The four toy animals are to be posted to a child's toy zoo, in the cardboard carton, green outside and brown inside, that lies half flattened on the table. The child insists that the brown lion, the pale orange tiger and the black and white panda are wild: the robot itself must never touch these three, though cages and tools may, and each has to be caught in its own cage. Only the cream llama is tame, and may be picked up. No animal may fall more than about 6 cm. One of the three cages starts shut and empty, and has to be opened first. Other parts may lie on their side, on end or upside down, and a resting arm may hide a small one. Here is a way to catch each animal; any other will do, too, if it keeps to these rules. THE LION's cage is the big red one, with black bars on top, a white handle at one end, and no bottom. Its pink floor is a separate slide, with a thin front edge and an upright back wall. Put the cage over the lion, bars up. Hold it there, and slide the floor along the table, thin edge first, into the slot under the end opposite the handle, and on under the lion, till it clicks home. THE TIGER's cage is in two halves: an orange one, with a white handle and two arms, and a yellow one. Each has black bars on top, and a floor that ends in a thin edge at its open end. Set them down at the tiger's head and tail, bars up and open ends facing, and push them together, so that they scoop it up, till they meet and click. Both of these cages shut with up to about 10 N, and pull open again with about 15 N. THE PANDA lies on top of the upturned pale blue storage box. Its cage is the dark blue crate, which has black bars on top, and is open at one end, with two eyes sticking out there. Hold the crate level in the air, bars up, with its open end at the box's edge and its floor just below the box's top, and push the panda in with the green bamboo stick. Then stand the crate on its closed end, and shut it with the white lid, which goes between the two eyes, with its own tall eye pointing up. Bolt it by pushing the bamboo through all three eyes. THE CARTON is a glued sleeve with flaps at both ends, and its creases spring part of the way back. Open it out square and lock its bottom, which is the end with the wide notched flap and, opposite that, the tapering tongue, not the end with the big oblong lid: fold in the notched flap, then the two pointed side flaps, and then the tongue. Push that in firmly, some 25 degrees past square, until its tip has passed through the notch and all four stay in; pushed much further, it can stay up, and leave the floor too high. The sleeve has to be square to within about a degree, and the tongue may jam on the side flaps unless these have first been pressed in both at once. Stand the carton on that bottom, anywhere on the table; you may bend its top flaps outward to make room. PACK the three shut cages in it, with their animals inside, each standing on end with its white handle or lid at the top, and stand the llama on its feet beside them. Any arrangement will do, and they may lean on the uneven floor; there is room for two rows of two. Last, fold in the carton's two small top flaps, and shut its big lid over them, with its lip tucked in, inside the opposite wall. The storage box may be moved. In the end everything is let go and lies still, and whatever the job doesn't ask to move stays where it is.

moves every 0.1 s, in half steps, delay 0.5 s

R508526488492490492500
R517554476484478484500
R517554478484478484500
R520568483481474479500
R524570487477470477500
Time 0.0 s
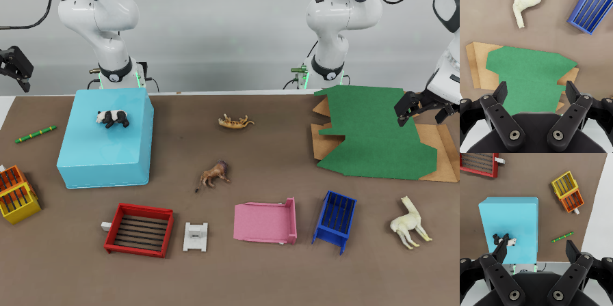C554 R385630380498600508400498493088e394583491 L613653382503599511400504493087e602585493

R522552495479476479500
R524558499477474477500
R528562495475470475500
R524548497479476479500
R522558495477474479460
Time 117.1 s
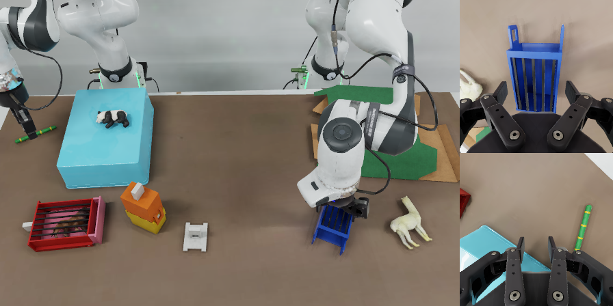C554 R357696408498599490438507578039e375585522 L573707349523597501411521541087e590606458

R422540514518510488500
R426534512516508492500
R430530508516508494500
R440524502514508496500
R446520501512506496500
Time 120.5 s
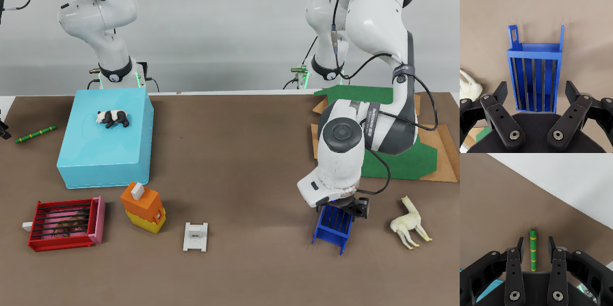C554 R330711420517598512449499586039e385584488 L573707349523597501411521541087e590606458

R494548506502500508500 L508530488
R496546506 L508530488
R494538508 L506526490
R492528508 L504526490502502506500
R490520506 L502526492506500514500
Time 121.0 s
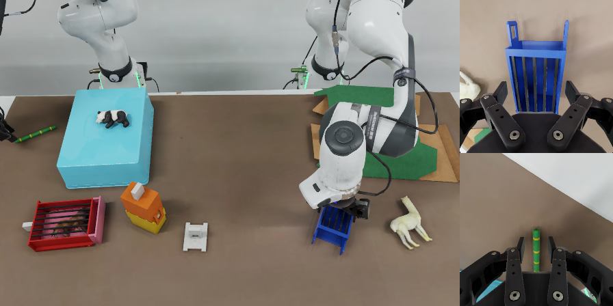C554 R332717420520597511449500586039e387585485 L575710350523597502411520540087e590607458

R492516504 L500526492506500518500
R492516502 L492528494509498528500
R492514502 L486530494513498534500
R494514502 L484528492511498532500
R496510502 L484522488507498524500
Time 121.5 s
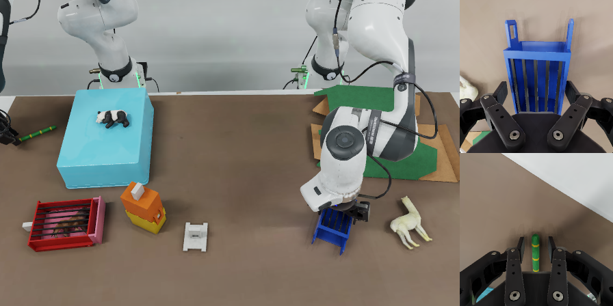C554 R333720421519598512449499586039e388586481 L576713350523597502411520541087e591607457

R498506502 L482514486506498516500
L480510485504500510500
L480508487502500508500
L482508490502500508500
L486506490502500506500
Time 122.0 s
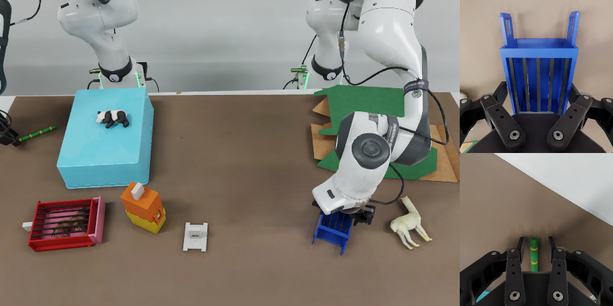C554 R332722421517598511449499586039e388586481 L578716351509599508409505540087e595608455

L492506492
L496504494
L498500498
hold
L500496504
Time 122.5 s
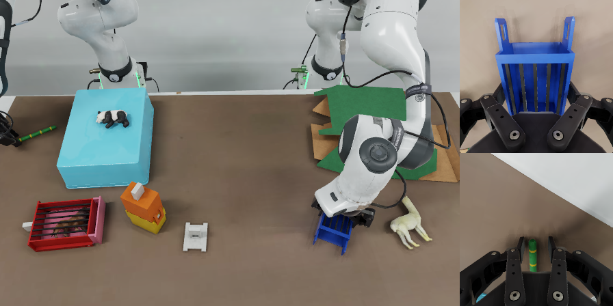C554 R332722422517598512449498586039e389586480 L575717350505600509409501540087e596610454

L500496504
L502498504
L502498504
L502498504
L504498504
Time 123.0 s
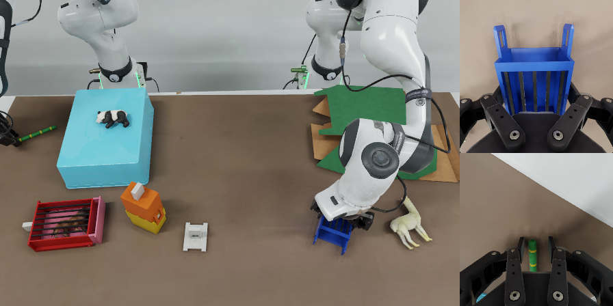C554 R332722422517598512449498586039e389586480 L575717349504599509409500540087e596611453

L504498504
R500498498498500498462 L504498504500500500460
R500498498498500498462 L504498504500500500460
R500498498498500498462 L504498504500500500460
R500500502500500500477 L502498504500500500460
R500500504500500500490 L502498504500500500460
R500500504500500500490 L502498504500500500460
R500500504500500500490 L502498504
hold
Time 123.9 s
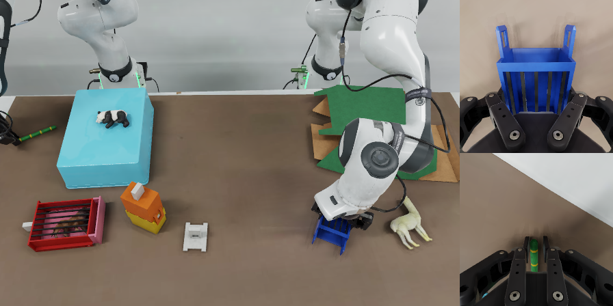C554 R332722421517598511449499586011e389586480 L575717349504599509409500540079e596611453

hold
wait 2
R506454500 L492458504
R508408498500502502490 L486418506500502500490
R524384487498512504490 L461418521500510500490
R545372473492520504490 L439432532500516500490
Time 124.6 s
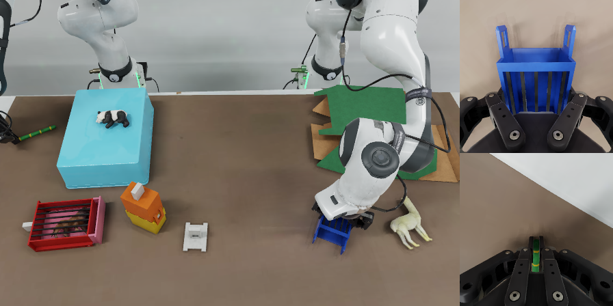C554 R331722421517598511449499586011e388586482 L575717349504599510409500540079e596610454

R555378469488524504490 L419458544500518500490
R545408477490520502490 L435486538500514500490
R544418485492520504490 L437496540500516498490
R542426491496522510490 L437496540500516498490
R546422493500524514490 L429490542498518500490
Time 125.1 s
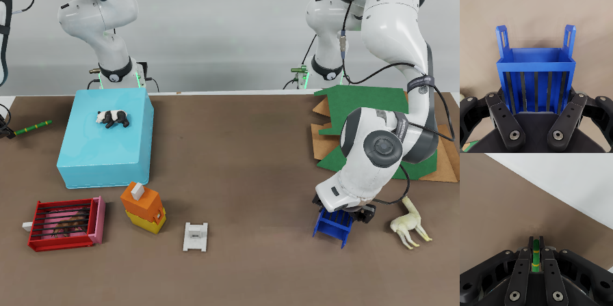C554 R331711421512598513451494587011e384584492 L572707352504600509410500543079e595607457

R538438497502518512490 L443490531498516500490
R544442501500520512490 L441488530496516498490
R550446505500522512490 L437486532496518498490
R560442506500526514490 L429486536496520498490
R550454509500520512490 L443490527496516498490
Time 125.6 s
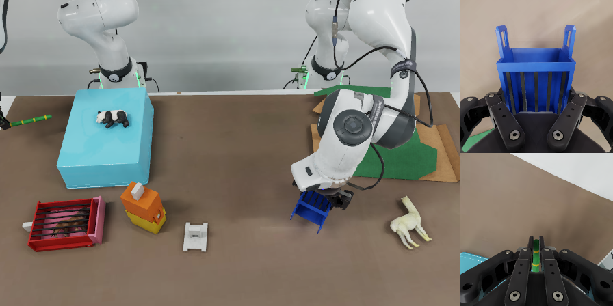C554 R340694415510599504464500593011e375584514 L557704361505599510415499553079e591602462

R560460516500520514490 L441488528494518498490
R565468522500522514490 L439488530494518498490
R579470526500524516490 L431486534494520498490
R563478526500520514490 L445488525494516498490
R551490527500516512490e517506540 L443486525494518498490
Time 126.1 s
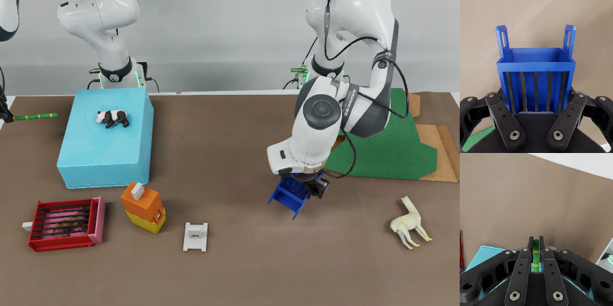C554 R349684412505600501474500597011e376584522 L545702369505599511421498561079e588600466

R541502529502514510490e517506532 L441486526494520498490
R539510529502514510490 L431486532494522498490
R529510525502512508490 L445488523494518496490
R524518519502510506490 L441488525494518496490
R516526514500508506490 L441486525494518496490
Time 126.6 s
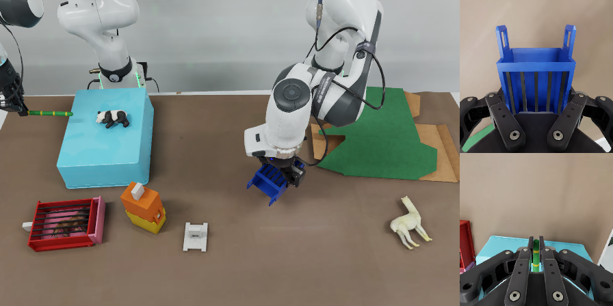C554 R362679413499600499485501599011e378586529 L534700376506599510427497569079e585598469

R514534510500506506490 L433484530494520496490
R512530508500504506490 L449486521494516494490
R506520508500504506490 L447484525494518494490
R500510506500504506490 L443482527494520494490
R496504504500504506490 L433480530494522496490
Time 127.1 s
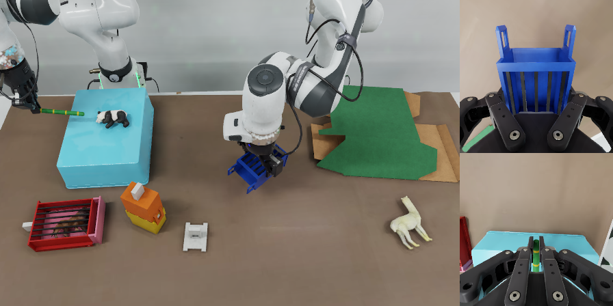C554 R368680416497600500489499599011e379586532 L521699384505599509435496576079e583597472

R496504504500504506490 L448482519494516496490
R496504504500504506490 L444480519494518496490
R498504504 L440478518494518494490
R498502502 L427476524494520496490
L440478512494516496490
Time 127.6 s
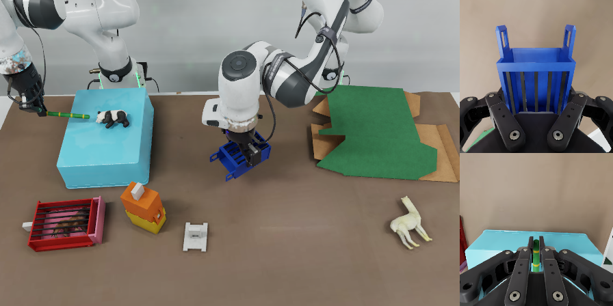C554 R370684416497600500490500599011e379586532 L509697392506599509444496583079e580597473

L434480512494516496490
L432482512494518496490
L420484516494520496490
L432488506496516498490
L426492508496516498490
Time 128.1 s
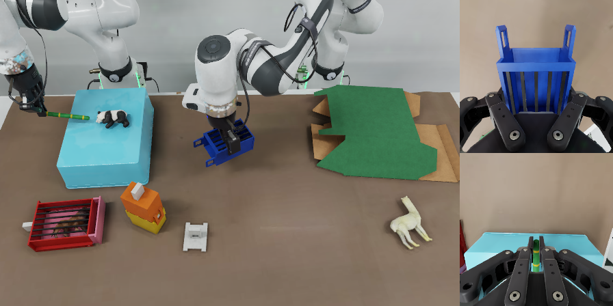C554 R370684417494600500491499600011e380586532 L497694402507599507455497589079e576596476

L422494508498518498490
L412492512498520498490
L424494504498516498490
L420494504496516498490
L416494506496516500490
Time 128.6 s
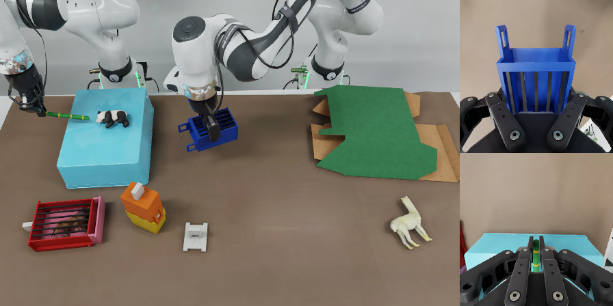C554 R370684417494600500492499600011e380586532 L487691409509600505463498593079e573597477

L408492512496518500490
L422494504498514500490
L420492506498516498490
L418492506498516500490
L414492508496516500490
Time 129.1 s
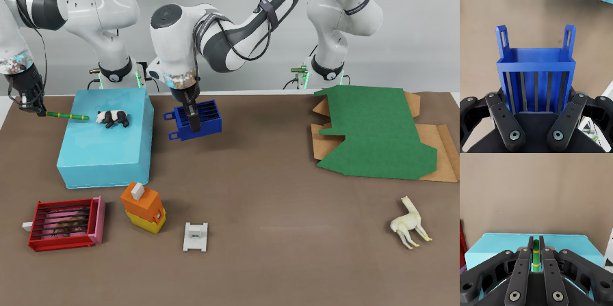C554 R370684417494600500492500600011e380586532 L475690416510599504474499597079e568600477

L422496502496514500490
L428502492496510500490
L434508482498506500490
L441512474
L451514469
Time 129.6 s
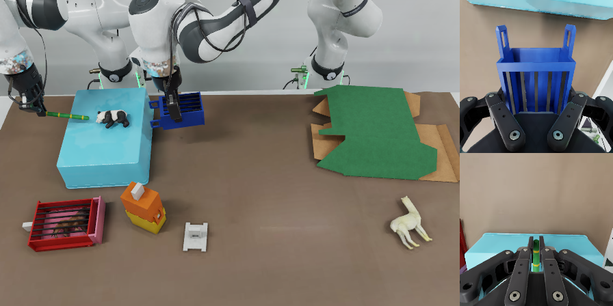C554 R370684417494600500492500600011e380586532 L463687424510599503485498599079e562603476

L455514467
L461514465
L465512465
L465512467
L467512467
